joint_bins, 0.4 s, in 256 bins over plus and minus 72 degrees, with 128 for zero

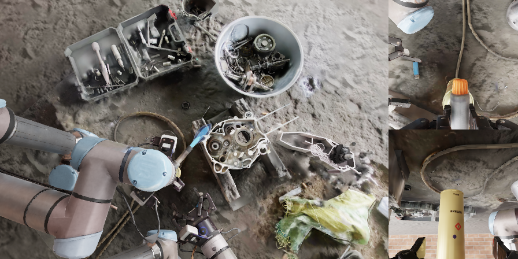R joints 49 -123 131 -50 -40 -144, 297 -91 281, 15 89 -42, -99 17 0, 87. L joints 31 -101 92 -80 -91 -63, 320 -2 377, 0 0 -100, -8 100 0, 25. Camera 374 -68 1097, 14 15 -98, 71 -71 0

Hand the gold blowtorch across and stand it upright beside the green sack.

128 128 128 128 128 128 255 128 128 128 128 128 128 0
